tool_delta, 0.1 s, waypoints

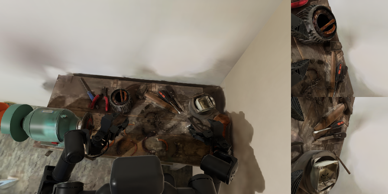R 290 1012 326, -23 57 79, 96 0 28, 95. L -129 981 340, 38 56 74, 88 3 -47, 43. Camera 1154, 0 91 42, 100 0 0

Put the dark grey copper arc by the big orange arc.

L453579531470492522499
